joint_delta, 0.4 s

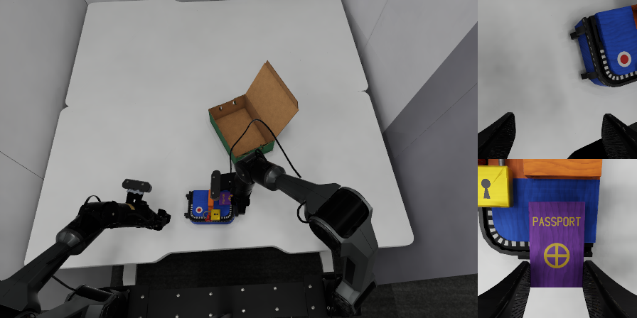R joints 40 112 -72 8 48 -52, 276 -39 68, -1 16 -99, 100 -5 -2, 39. L joints -17 73 -32 -19 35 14, 219 193 107, 23 -29 -93, -33 -92 21, 70. Camera -21 -36 939, 44 -2 -90, -5 -100 -1

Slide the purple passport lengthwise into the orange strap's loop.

R505499499498485506494 L500500500500500500499
